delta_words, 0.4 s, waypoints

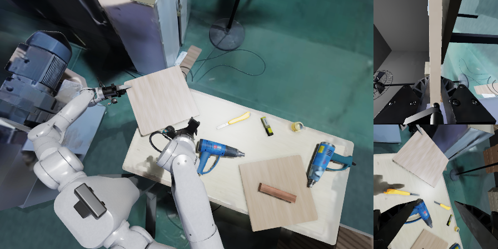R 1 711 122, 11 86 50, 56 -47 68, 82. L -338 1038 440, 95 8 30, -7 100 -4, 17. Camera 1068, 0 98 19, 100 0 0

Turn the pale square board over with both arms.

R right 0 tipaway 0 L right 22 up 138 near 30 tipnear 10 ccw 6 tipleft 23 close 17
